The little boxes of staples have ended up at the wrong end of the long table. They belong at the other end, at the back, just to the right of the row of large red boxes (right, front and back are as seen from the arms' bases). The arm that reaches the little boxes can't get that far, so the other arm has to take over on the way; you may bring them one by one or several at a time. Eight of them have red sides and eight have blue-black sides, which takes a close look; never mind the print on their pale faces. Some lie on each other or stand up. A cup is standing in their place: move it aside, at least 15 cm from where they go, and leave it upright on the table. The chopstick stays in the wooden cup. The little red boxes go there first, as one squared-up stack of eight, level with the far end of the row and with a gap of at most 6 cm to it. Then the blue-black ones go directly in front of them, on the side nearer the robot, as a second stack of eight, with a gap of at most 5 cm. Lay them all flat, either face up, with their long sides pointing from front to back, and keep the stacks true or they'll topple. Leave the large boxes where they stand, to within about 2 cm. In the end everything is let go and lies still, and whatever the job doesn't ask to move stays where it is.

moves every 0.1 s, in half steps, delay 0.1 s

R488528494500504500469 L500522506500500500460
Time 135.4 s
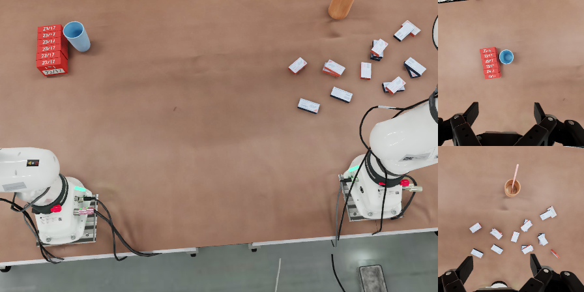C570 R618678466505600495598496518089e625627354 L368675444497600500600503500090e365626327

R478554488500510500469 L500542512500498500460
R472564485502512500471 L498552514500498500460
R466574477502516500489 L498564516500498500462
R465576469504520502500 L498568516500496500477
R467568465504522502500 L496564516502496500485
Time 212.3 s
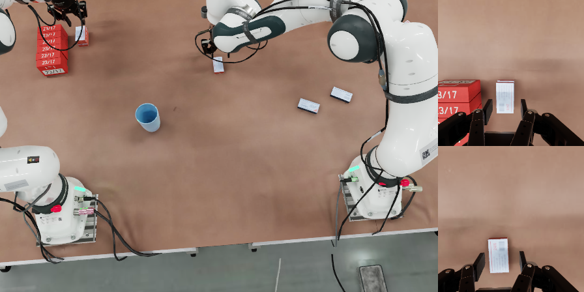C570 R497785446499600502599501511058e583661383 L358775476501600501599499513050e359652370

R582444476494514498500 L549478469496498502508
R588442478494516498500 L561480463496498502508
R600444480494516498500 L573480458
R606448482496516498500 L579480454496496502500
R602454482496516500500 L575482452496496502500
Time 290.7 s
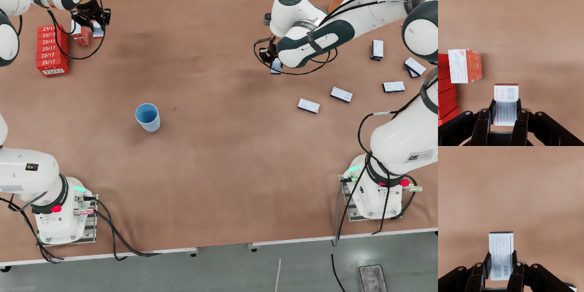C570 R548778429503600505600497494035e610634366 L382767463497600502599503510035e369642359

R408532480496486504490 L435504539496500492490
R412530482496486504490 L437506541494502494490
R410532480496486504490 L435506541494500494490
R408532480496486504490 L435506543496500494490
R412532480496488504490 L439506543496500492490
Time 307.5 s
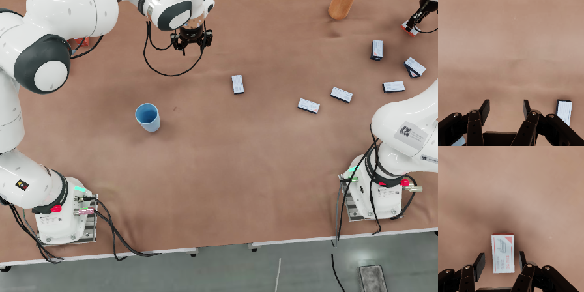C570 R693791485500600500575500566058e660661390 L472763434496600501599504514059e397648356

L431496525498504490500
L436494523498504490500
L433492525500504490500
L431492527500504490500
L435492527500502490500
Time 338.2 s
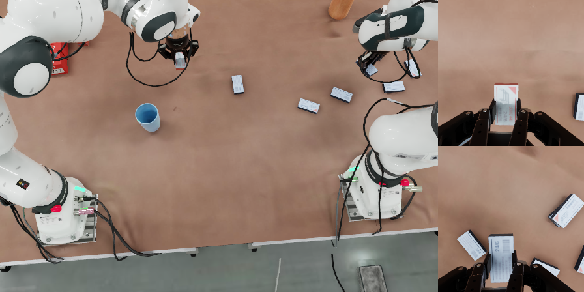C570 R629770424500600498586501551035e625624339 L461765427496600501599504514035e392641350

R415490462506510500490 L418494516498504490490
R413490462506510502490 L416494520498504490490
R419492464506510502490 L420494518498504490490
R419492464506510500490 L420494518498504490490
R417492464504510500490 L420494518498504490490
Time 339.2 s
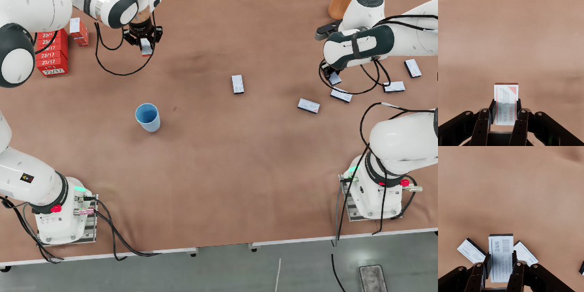C570 R596770414500600498591501541035e620624333 L429765441496600500599504514035e382638351

R419494470506510500490 L422494520500504490490
R421494474506510502490 L428494517500504490490
R418498478506510502490 L426496520500502490490
R416502480504510504490 L426496522500502490490
R418506484504510504490 L430494523500504490490
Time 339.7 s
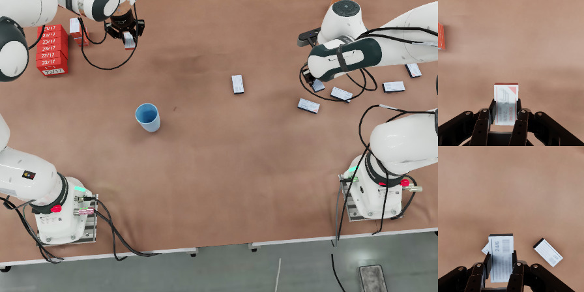C570 R581770408502600499594499535035e617624332 L413765448496600499599504514035e378638352

R412514484502510504490 L431494527500504490490
R408522484502510504490 L429494531502504490490
R410526484500508504490 L435494533502504490490
R410530486500508504490 L433496535500504490490
R412534486500508502490 L433500539500504490490
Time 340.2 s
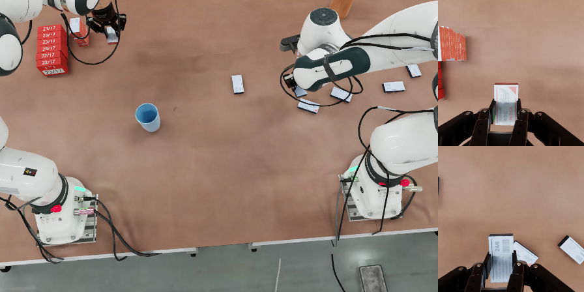C570 R565772403501600500596499529035e615625335 L397764454496600500599504514035e374638354

R416534488502508502490 L437502539500504490490
R412538486502508502490 L435506541498504490490
R408538486500506504490 L433508541498504490490
R412538486500506504490 L437508541498504490490
R408540484500506504490 L435508543498504490490
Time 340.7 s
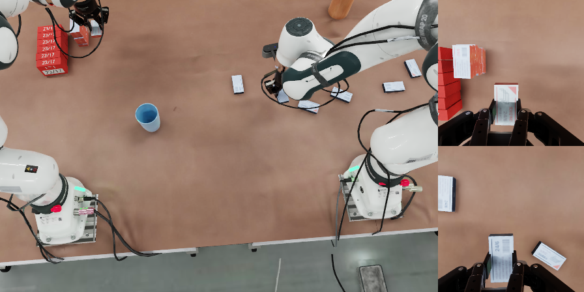C570 R552776400502600500597498524035e612627345 L383763460496600500599504514035e370639356

R408540482500508504490 L433508543498504490490
R410540482500506504490 L435508543498504490490
R410542484500506504490 L433508545498504490490
R410542486500508502490 L433508545500504490490
R414542486500508502490 L437508545500504490490
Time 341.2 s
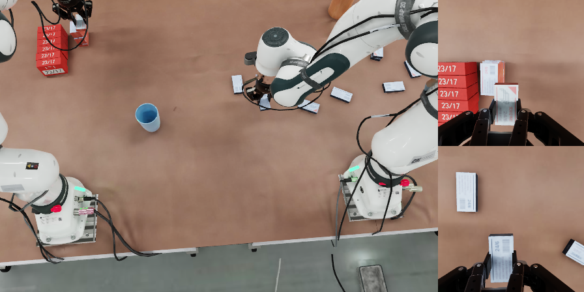C570 R535782395501600500598499517035e606631357 L366763468496600500599504514035e366643361

R420542486500506502490 L455512537500504490490
R432540487 L473516529500504490490
R442536491500502500490 L488516520500504490490
R454530495502502500490 L498516514500504490490
R464524497 L500512512500504490490
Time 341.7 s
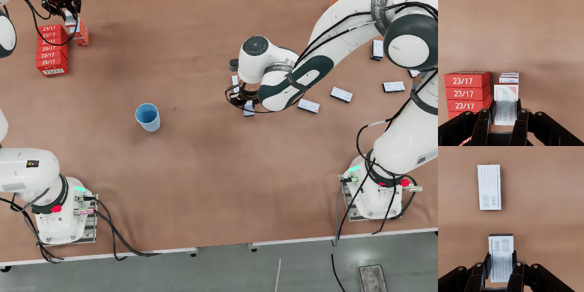C570 R522788392500600499599500513035e599637365 L357765473496600500599504514035e363646365

R478522500 L502516510500504490490
R486520500 L504520508500504490490
R492518502 L504524506500504490490
R494518502 L504526506500504490490
R494518500 L504528508502504490490
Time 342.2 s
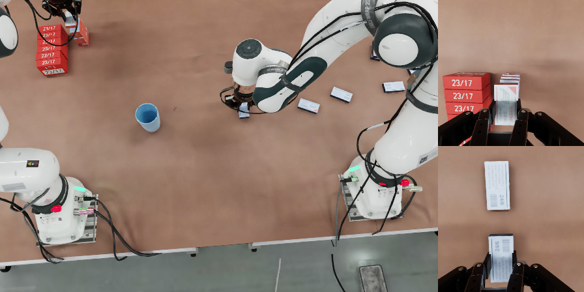C570 R519790392500600499599500511035e596640367 L356767473495600499599505514035e363648366

R492518500 L504526510502504490490
R492516498 L504520512502504490490
R492514500 L504514512504504490490
R494512500 L504510512504504490490
R494510500 L506508512504504490490
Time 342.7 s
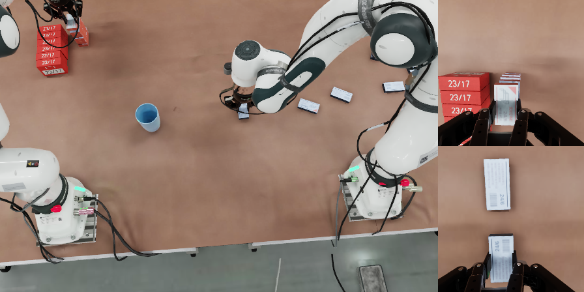C570 R518792392501600499599499511035e595641368 L356770473495600498599505514035e363649367

R494508500 L506508510504504490490
R494508500 L506508510504504490490
R494508500 L504508508504502492490
R494506500 L502506506502502494490
R496504500 L504504502
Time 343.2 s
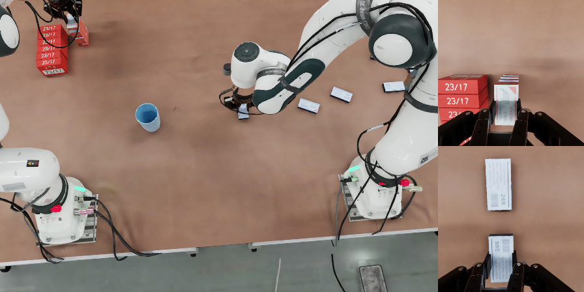C570 R518793392501600500599499512035e594641368 L356771474499600499599501513035e362649368

L506500502
L506498502
L506498500
hold
hold
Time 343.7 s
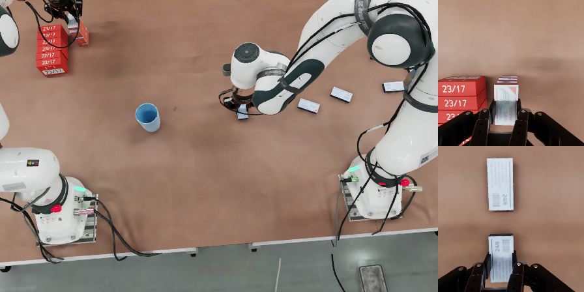C570 R518793392500600500599500513035e593642368 L357771475500600500599500512035e362650368

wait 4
R502502500 L502504496
R502506500 L502508492
R502506500 L502508492
R500506500 L500508492
R500506498 L500506492
R500504498 L500504494
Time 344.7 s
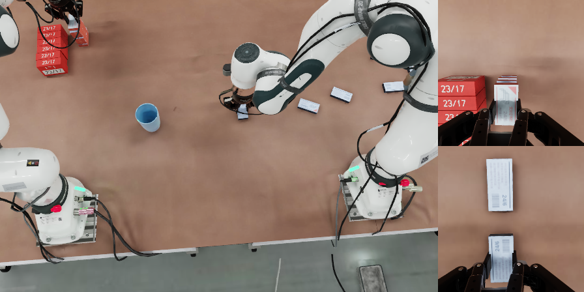C570 R518793392500600500599500513035e593642368 L357771474500600499599500512035e362650368

R500504498 L500502494
R500504498 L500502494
L500500496
L500498496
L500496496
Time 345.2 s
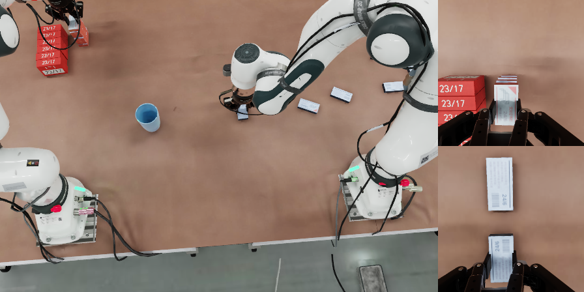C570 R518794392500600500599500513035e593642369 L357772474500600500599500512035e362650368

R500500500500500500524 L500496496500498500524
R500498500500500500524 L500496496500498500524
R500498500500500500524 L500496498500498500524
R500498500500500500515 L500494498500500500518
L500496498500500500505
